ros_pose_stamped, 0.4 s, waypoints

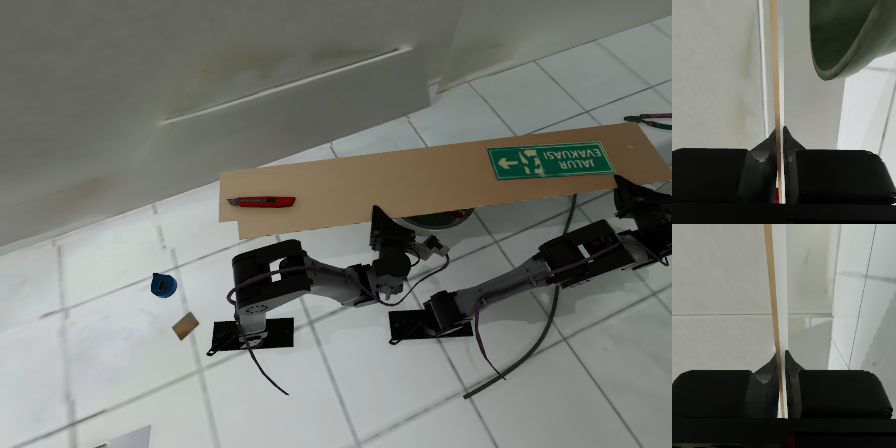R 287 -717 208, 100 -8 2, 3 2 -100, 4. L 236 -103 210, 99 -17 0, 0 1 -100, 3. Camera -173 11 945, 46 -1 -89, -6 -100 -2
right_pose: {position: {x: 0.2868, y: -0.7168, z: 0.2080}, orientation: {x: -0.468, y: 0.518, z: -0.518, w: 0.493}}
right_gripper: {position: 0.0038}
left_pose: {position: {x: 0.2356, y: -0.1033, z: 0.2104}, orientation: {x: -0.454, y: 0.544, z: -0.538, w: 0.457}}
left_gripper: {position: 0.0030}

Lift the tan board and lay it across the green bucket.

right_pose: {position: {x: 0.2873, y: -0.7154, z: 0.1811}, orientation: {x: -0.472, y: 0.516, z: -0.520, w: 0.490}}
right_gripper: {position: 0.0000}
left_pose: {position: {x: 0.2356, y: -0.1028, z: 0.1724}, orientation: {x: -0.452, y: 0.548, z: -0.536, w: 0.456}}
left_gripper: {position: 0.0000}
